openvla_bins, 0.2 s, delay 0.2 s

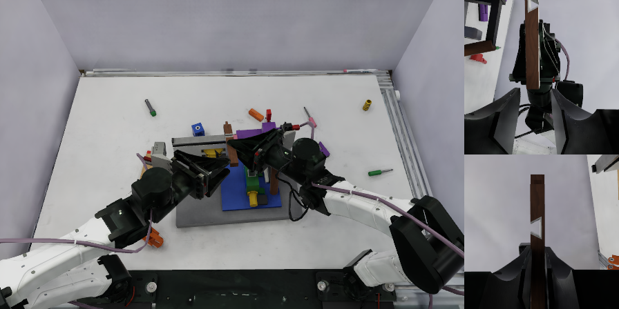R 5 -23 847, -78 -48 40, -4 68 74, 14. L -23 28 793, 61 -55 57, 7 -67 -74, 35. Camera 954, 0 -52 -86

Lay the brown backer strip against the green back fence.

128 128 128 128 128 128 0 128 128 128 128 128 128 102
